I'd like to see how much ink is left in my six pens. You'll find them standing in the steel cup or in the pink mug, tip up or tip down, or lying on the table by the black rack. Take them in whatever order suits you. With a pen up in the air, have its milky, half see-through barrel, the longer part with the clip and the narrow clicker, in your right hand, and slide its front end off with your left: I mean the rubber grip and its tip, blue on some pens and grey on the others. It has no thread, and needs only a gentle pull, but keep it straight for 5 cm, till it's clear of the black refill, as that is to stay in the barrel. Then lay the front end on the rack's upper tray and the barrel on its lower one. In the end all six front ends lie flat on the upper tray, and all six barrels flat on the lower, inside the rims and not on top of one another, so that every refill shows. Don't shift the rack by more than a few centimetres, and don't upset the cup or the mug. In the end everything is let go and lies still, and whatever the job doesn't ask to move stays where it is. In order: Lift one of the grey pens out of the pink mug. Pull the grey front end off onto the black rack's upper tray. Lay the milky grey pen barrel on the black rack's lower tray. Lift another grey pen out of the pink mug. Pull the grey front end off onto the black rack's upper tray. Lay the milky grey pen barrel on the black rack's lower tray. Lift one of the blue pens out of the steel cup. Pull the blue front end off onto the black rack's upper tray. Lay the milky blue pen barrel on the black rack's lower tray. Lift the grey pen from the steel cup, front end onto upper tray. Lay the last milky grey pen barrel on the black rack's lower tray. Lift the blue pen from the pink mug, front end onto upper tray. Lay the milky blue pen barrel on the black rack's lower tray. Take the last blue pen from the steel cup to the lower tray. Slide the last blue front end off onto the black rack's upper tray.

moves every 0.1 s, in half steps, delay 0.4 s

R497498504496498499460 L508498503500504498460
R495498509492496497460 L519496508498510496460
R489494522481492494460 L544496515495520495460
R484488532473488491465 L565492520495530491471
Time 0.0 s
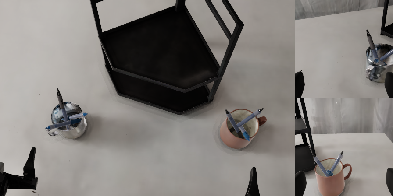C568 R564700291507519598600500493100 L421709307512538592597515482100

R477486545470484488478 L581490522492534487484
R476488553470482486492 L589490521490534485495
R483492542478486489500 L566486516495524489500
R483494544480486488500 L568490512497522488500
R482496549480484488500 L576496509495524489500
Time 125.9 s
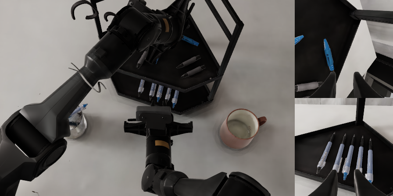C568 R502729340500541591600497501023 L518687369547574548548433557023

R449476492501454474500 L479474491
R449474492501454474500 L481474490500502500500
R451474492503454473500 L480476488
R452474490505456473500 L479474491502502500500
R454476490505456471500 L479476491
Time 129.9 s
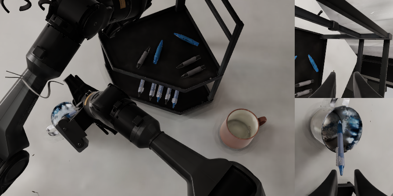C568 R461714334465587535437450560023 L500654367550562561554423534023

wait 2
R498510502498498498509
R495520505498496498509
R491530509500496498505
R487528510
R485522512
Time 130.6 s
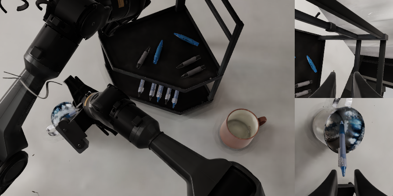C568 R461714333465587535436451560023 L500653367550561562554422533023

R486508514
R486504516
R486502514
R486504514
R486504514
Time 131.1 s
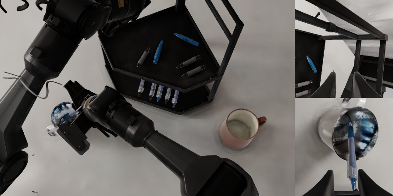C568 R460722334468589532433455559031 L500653367550561562554422533023

R486506516
R486502514
R489498511
R491492511
R491490509
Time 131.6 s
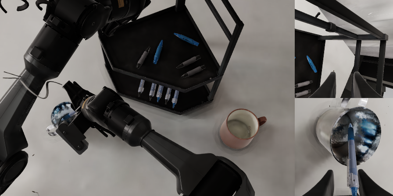C568 R459725335468589532433455559031 L500653367550561562554422533023

R491488509
R491490509
R493492507
R497496504
hold
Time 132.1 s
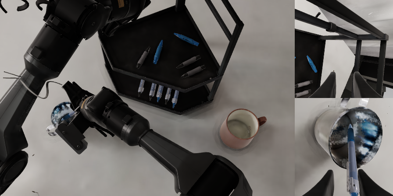C568 R458726335468589532433454559031 L500653367550561562554422533023

hold
hold
R500500500498500498469 L500500500500500500513
R500500500498500498469 L500500500500500500513
R502500498498500498484 L500500500500500500506
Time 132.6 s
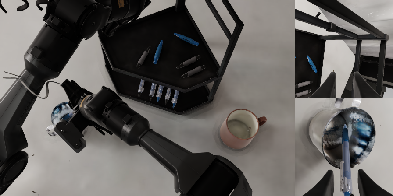C568 R457725336466588534434452558031 L500653367550561562554422533023

R505502495498500498492
R505502495498500498492
R504502498500500498492
R504502498
R504502498
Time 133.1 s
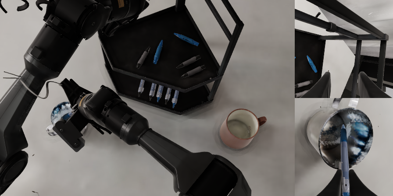C568 R456724337466588534434452558010 L500653367550561562554422533036

R504500498
R504498498
R508486499
R512472501
R526448501
R537426504
R529438506
R531436506
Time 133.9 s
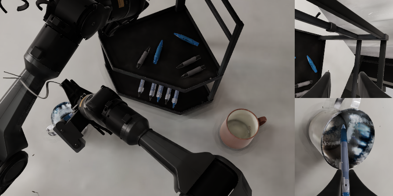C568 R457724336466588533434453558010 L500653367550561562554422533036

R535432504
R531436504
R535426504501504506492
R536422502501504508492
R537434493498512516492 L500502500500502502500
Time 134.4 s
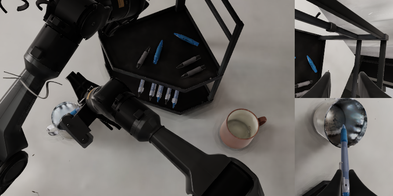C568 R463714336467589533433454558010 L500653367550561562554422533036

R535452488495516525492 L502504498
R528476482494524531492 L505512489501502506500
R518488484495528539492 L508518481499504510500
R514488486497532541492 L511524472500504514500
R513484488499534542492 L512526464500506516500
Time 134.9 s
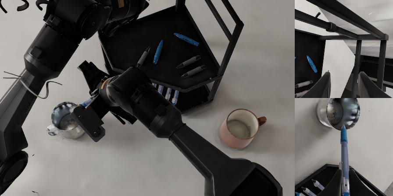C568 R472702335465588532437452561010 L500653367550561562554423533036

R513480492499536542492 L509530459498504518500
R516478496501536542492 L507532459498504518500
R518478500501538542492 L503534459498502518500
R520478502501538542492 L499538460498502518500
R523476505503538542492 L497538460496500517500
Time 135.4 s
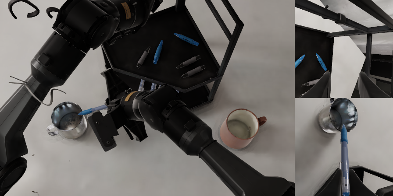C568 R477702328453581535460445573010 L501659363546565560562428531036

R525476507503540540492 L495538460498500516500
R527474509505540540492 L493536461498500516500
R530474510505540540492 L491536463498498516500
R531474510505540538492 L490534467500498514500
R534474512504540536492 L488534467500496514500
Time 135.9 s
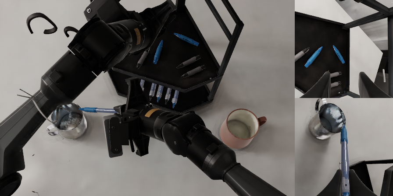C568 R481702325445571544489441580010 L502666356539571558572437530036

R536476514506540535492 L488532471499496512500
R538476513506540535492 L489528473499496510500
R540476513506538535492 L489526475499496510500
R540476513508538535492 L491526477499496510500
R538476513508538535492 L491524479501496508500
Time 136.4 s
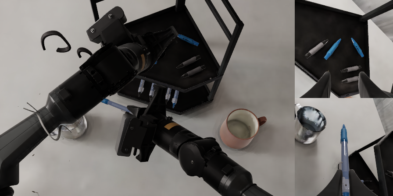C568 R488701325444557561527444578010 L499675348529577558580448530036

R540476513508540535492 L489524479501496508500
R540476513506540535492 L492524483501494508500
R540476513506540535492 L496522484501494508500
R538478513506538535492 L497522488503496506500
R536478514506538533492 L497526492501496506500
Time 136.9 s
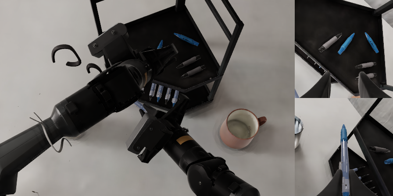C568 R496700325452545575557451566010 L497682343522579558584454530036

R530480512508532529492 L500530504
R522484511507526523492 L503526512
R513488508506518515492 L503524512
R507494507503512508492 L502526514
R505496505502508504492 L500524514
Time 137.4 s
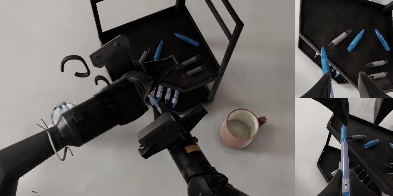C568 R503699327464535586581465548010 L496686341517579559585458531036

R505496505502506504492 L500524516
R503494508 L498520514
R503494508 L498520512
R501496506 L498520512
R500496504 L498522514
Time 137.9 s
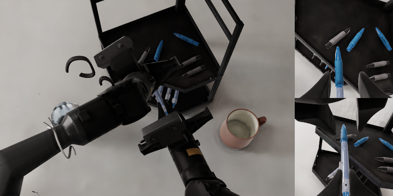C568 R505698327469532590587472540010 L498690342518578559586458530036

R498496502 L496518513
R498496500 L495514509
R498496500 L495510505
L495508505
L495508505
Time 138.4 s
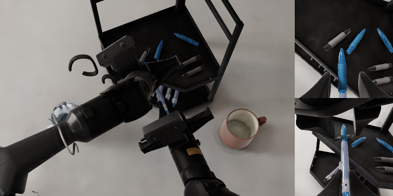C568 R505698328471531591588472538010 L499692344518578559586458530036

L495508505
L496506502
L496504500
hold
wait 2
L498502500500498500465
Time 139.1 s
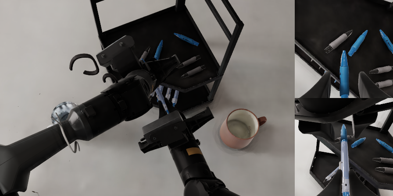C568 R505697328471530591588472537010 L498694345517579559585458531036

L498504500500496500465
L500504500500496500480
L500504500498496500491
L498504502498498500491
L499504504498498500491
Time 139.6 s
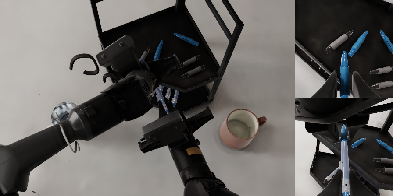C568 R505697328471530591588472537010 L498694345517579560585458532015

L494502517
L488500530
L476498551
L466496569500498502491
R495502495 L463494577
R493502493498498502492 L465492579
R479514474493498509492 L481492559500506502491
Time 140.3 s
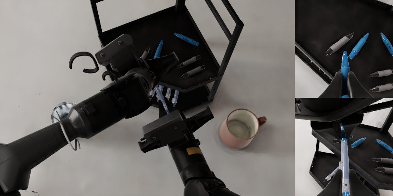C568 R505697328471531591588472537010 L497694347516579559584458533010

R464528456486498518492 L495488541502510502491
R466532456486498518492 L505486526502510502491
R477554463484508516492 L511486511503514506491
R484574466484516516492 L512490501501516510491
R493572473486520514492 L509490495499514510491
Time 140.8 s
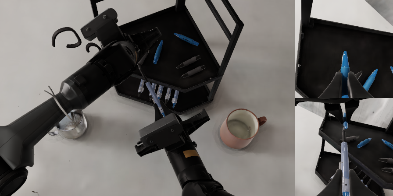C568 R502698325468531589588475541010 L488695362512580559585461536010

R513576494491530511492 L509492493499516512491
R530580514495538511492 L509490493500518516491
R532560518499532506492 L509492493501514512491
R540550527501534506492 L509490493501516512491
R547548537501536508492 L507490493504518514491
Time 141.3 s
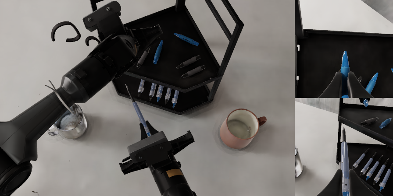C568 R495707317468535588592489538010 L488694364511580559590467528010

R542542533501532508492 L505488495503516512491
R551544536499534508492 L503488496504518514491
R559546541499538508492 L500488496504518516491
R553538534499534508492 L501488496504516514491
R560540533497536510492 L500488500506518515491
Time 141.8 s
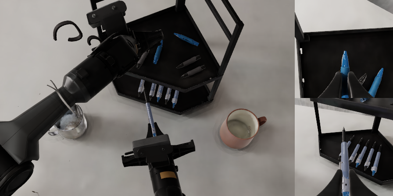C568 R500719322486535593598494517010 L488694363508582557595476520010

R567544536496538513492 L498488502506520517491
R554536528495530511492 L500488500506516513491
R550534530495528509492 L502494504506516513491
R551536536495528511492 L503498510506516515491
R546534549495522507492 L510506515504516516491
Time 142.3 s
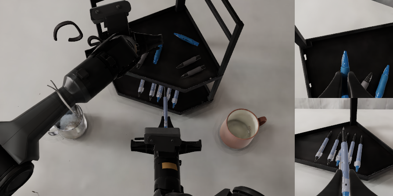C568 R509727329504536593600500496010 L486694363506581558598486510010

R539530552495514505492 L514512518502514514491
R525524537496506502492 L516506514503508508491
R516520532 L514508512502506504491
R512520529 L512510513
R511518527 L512508513
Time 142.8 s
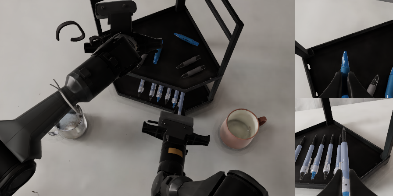C568 R518732338518538591597507478010 L485696365502581559600496501010

R511518523 L514508512
R510520517 L513506510504504498491
R510520515 L511506511
R509520511 L509506509
R509520511 L507508507
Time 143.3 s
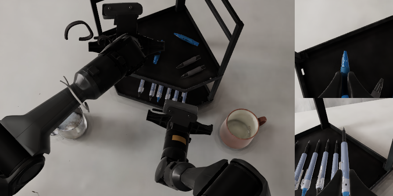C568 R520734345519538590597508477010 L486700367500581558600501498010

R507522511 L507510505
R507524509 L507512505
R507520505 L507506505
R508516501 L509500505
R508514499 L506498503
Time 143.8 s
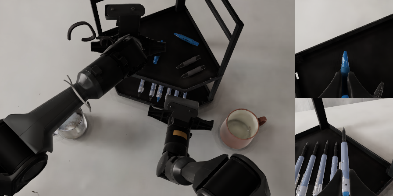C568 R521736348519538590597507477010 L487703368501581558600501497010

R508514499 L506498503
R508514499 L506498503
R508514499 L506498503
R506510499 L506498503
R504506500 L504498501
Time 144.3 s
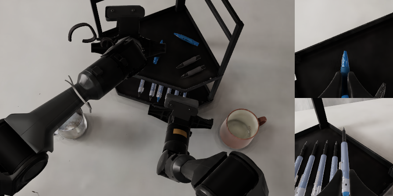C568 R521737349518538590597508477010 L487704368501581559600501497010

hold
hold
hold
hold
R502504502497492492492
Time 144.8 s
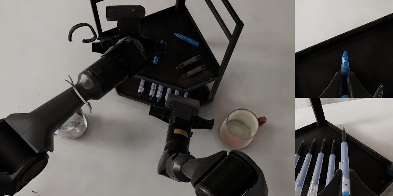C568 R522738349519540590597507476010 L488704369502581559600500497010

R503508506494482487492
R505510505492478483492
R504510503492480483492
R502504500495486489492
R500498498497492492492
R500494498
R500492498
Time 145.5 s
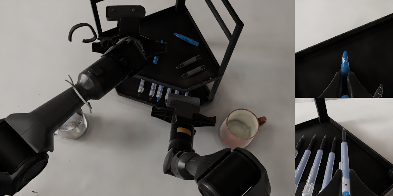C568 R522740350514542590599502483010 L488704369502580559600500497010

R500490498
R500490500
R500492500
R500496498
hold
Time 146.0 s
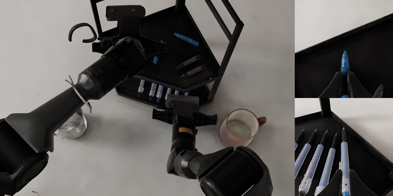C568 R522742350512543589599498488010 L488704369502580559600500497010

hold
hold
hold
R500498500502500502515 L500500500500500500514
R500498500502500502515 L500500500500500500514
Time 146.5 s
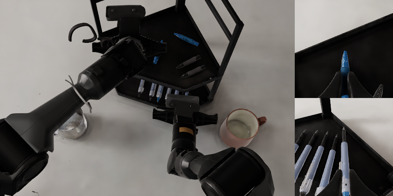C568 R523740350512543590599497488010 L488704369502580559600500497010

R500498500500500502510 L500500500500500500510
hold
hold
hold
R500500498 L500496498
R499498494 L500492498
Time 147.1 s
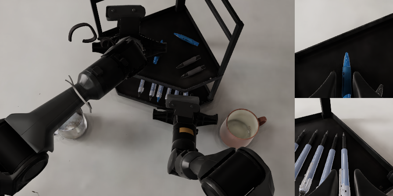C568 R523740350512543590599497489023 L488704369502580559600500497023

R498494480 L499476492
R494488465 L496462486
R493480442 L486456465494504503500
R493474428 L473454447491508505500
R498480448 L478466454491506505500
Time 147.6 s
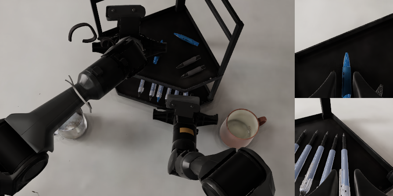C568 R523740349511543590599497489023 L488703369502580560600500497023

R505476457502502500500 L471490443485510508500
R509470461502498498500 L461508430481516510500
R511468460 L459514427479518511500
R511464462503494496500 L456516423479520513500
R516460464505492493500 L452520423479522513500
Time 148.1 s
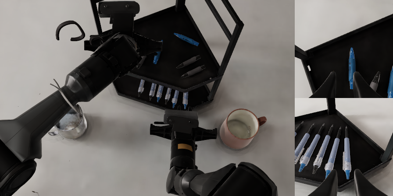C568 R520737338510544589600497491023 L485695364503582558600500495023

R516462470505492491500 L455520431481520512500
R516460470505490491500 L453518429483524510500
R516456466507486491500 L450516426483528510500
R513470476505490491500 L463512446489520507500
R509474477505490491500 L468500452493522505500
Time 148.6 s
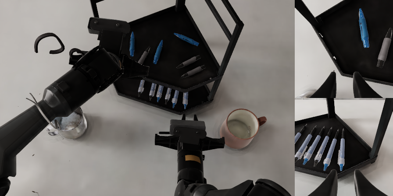C568 R523729330507543590600497494023 L477697350504588547598505481023

R507472477505490491500 L468490452496522502500
R506478483503490494500 L475490461498520502500
R504484485503492494500 L480486466500518500500
R502488488501492496500 L482482468500516500500
R502492486501494496500 L482480468502516500500
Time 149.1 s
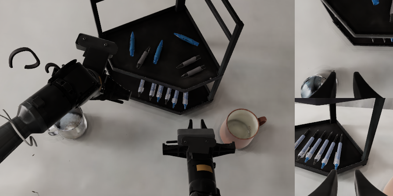C568 R526723325503540591600495499023 L469699339505592539594508468023

R501494490501494496500 L485486474502512500500
R499498492500494496500 L485490478500510502500
R499496494 L488492481500508502500
R497498492 L488492481500508500500
R497500492 L487492479498506500500
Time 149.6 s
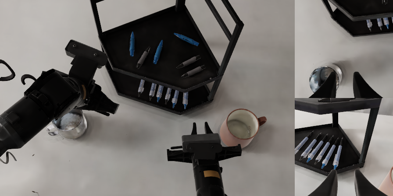C568 R528719321499538593600493504023 L465694332511591539589509456023

R499502492500496496500 L487492479498506500500
R501502492 L487494479498506502500
R501502494 L488498481
L490502485
L492504487
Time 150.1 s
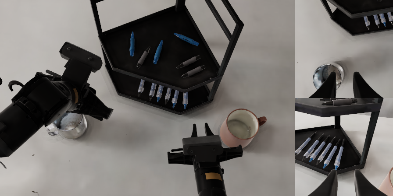C568 R527717320497537593599492507023 L463691330513590541587509452023

L495506489
R500504498 L495506491
L495506491
L495506491
L495504491
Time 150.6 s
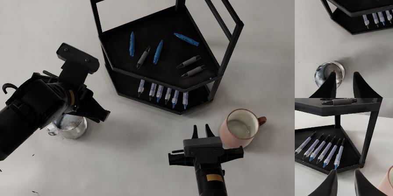C568 R528717320496537593599492507023 L462690329514590541587509451023

L497504494
L498502496
hold
hold
hold
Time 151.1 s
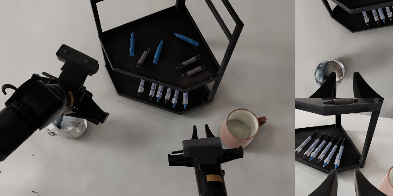C568 R527717319496537593599491508023 L462690328513591540586509450023

hold
hold
hold
hold
hold
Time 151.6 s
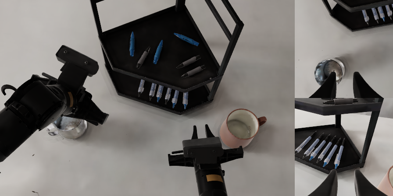C568 R527717319496537593599491508023 L461690327513591540586509450023

hold
hold
hold
hold
hold
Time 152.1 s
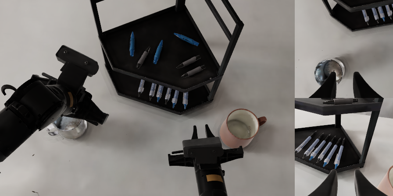C568 R528717319496537593599491508023 L461690327513591540586509450023

hold
hold
hold
hold
hold
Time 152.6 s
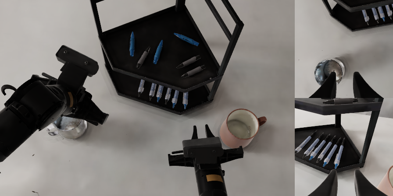C568 R528718319496537593599491508023 L461690327513591540586509450023

done
